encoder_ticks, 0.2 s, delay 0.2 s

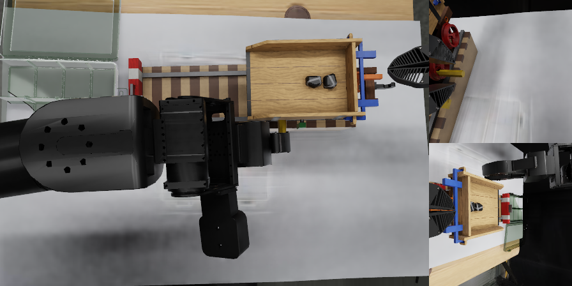R joints -61 -76 74 -81 -54 -13 78, 429 -309 206, -1 86 -50, 100 1 0, 0. L joints -63 27 -79 -113 -31 -6 -62, 331 -142 135, 7 -57 -82, -1 82 -57, 27. Camera 295 -1 699, 7 -10 -99, -1 -100 9
1350,1184,2888,1126,1439,1899,2941,0,1336,2351,1151,763,1698,1983,1339,27

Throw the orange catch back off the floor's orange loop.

1350,1184,2888,1126,1439,1899,2941,0,1343,2335,1135,776,1670,1991,1347,28
